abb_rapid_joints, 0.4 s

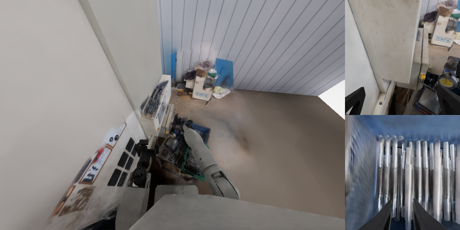R joints -13 2 18 64 -49 -38 -50, 616 -97 117, 37 -14 -92, -37 -93 0, 26. L joints -39 3 -3 -131 2 22 -4, 398 204 396, 94 0 -34, 0 -100 1, 89. Torso joints -118. Base. Camera 158 60 995, 60 0 -80, 0 -100 1
T_ROB_R: MoveAbsJ [-13.5,1.6,17.9,63.8,-48.9,-37.6,-50.0], vmax, fine, tool0;
T_ROB_R: g_MoveTo 26.4;
T_ROB_L: MoveAbsJ [-38.6,2.7,-2.8,-131.0,2.3,21.9,-4.2], vmax, fine, tool0;
T_ROB_L: g_MoveTo 89.3;
Set_torso [-117.7];
Set_base [0.0,0.0,0.0];

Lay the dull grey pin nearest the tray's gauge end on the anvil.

T_ROB_R: MoveAbsJ [-13.5,1.3,17.5,64.0,-48.7,-37.4,-49.9], vmax, fine, tool0;
T_ROB_R: g_MoveTo 27.6;
T_ROB_L: g_MoveTo 89.2;
Set_base [-0.1,-0.2,0.0];
